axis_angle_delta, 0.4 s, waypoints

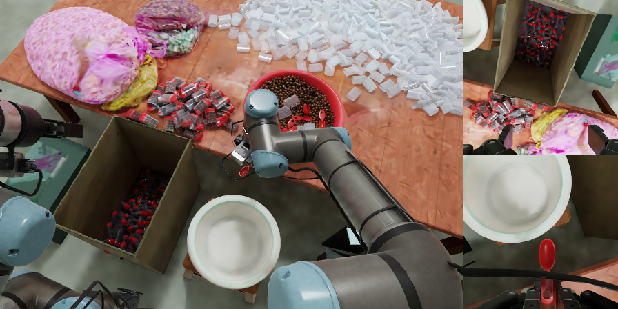R 477 -77 101, -1 0 -100, 58 82 -1, 17. L 377 357 407, 45 -1 -89, 0 100 -1, 87. Camera 51 -22 1014, 44 1 -90, 6 -100 2

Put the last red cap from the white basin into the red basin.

right position: 14.4 -4.8 11.1; rotation: 0.01 0.00 1.00 10.5; gripper: 0.0
left gripper: 8.8
